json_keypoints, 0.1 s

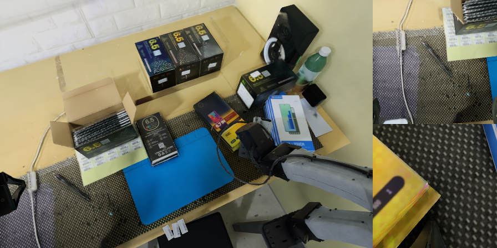R 287 -288 14, 50 -30 -81, -49 -87 2, 0. L 274 346 296, 45 -1 -89, 2 -100 2, 98. Camera 107 16 701, 42 -14 -90, -32 -95 0
{"right": {"points": [226.7, -251.6, 111.4, 291.7, -279.1, 13.8, 281.9, -296.5, 14.2]}, "left": {"points": [219.2, 347.1, 403.5, 274.8, 287.3, 297.6, 272.2, 405.5, 295.4]}}

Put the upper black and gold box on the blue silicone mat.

{"right": {"points": [230.6, -250.8, 113.3, 296.7, -276.7, 16.0, 287.0, -294.2, 16.2]}}
